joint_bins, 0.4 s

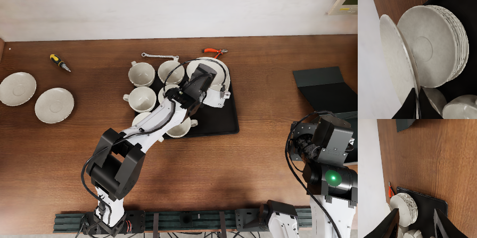R joints -14 48 52 -52 -1 81, 243 -306 242, 65 -15 -74, -75 1 -66, 37. L joints -38 115 86 -18 -11 77, 447 -55 146, 64 -27 -72, -67 25 -69, 3. Camera 31 24 920, 35 1 -94, -2 -100 -1

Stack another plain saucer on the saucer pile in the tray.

128 128 128 128 128 128 96 128 127 126 130 128 128 0
